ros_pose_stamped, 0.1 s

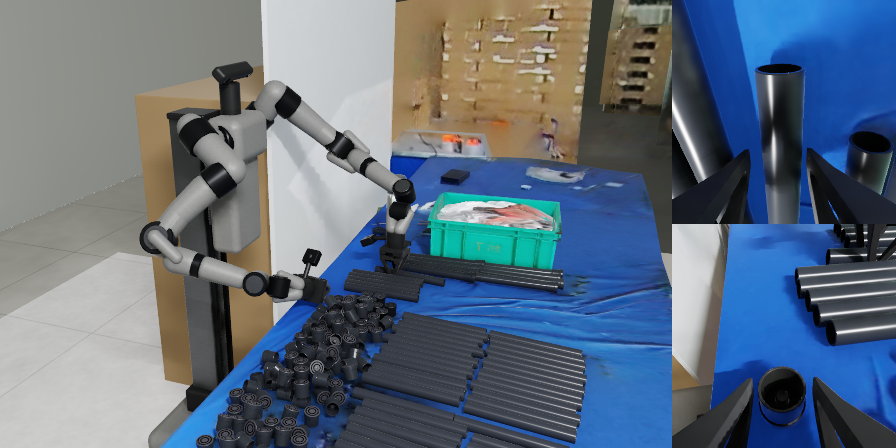R 307 -103 23, 14 92 -38, 99 -15 0, 41. L 471 91 16, 0 1 -100, 12 99 1, 39. Camera 928 -1648 826, -33 88 -34, 94 35 0
right_pose: {position: {x: 0.3073, y: -0.1029, z: 0.0228}, orientation: {x: -0.630, y: -0.541, z: -0.421, w: 0.365}}
right_gripper: {position: 0.0405}
left_pose: {position: {x: 0.4712, y: 0.0910, z: 0.0159}, orientation: {x: -0.061, y: -0.998, z: -0.004, w: 0.000}}
left_gripper: {position: 0.0394}

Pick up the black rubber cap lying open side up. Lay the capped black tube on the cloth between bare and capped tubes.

right_pose: {position: {x: 0.3076, y: -0.1029, z: 0.0230}, orientation: {x: -0.630, y: -0.541, z: -0.421, w: 0.365}}
right_gripper: {position: 0.0371}
left_pose: {position: {x: 0.4717, y: 0.0911, z: 0.0159}, orientation: {x: -0.061, y: -0.998, z: -0.004, w: 0.000}}
left_gripper: {position: 0.0362}
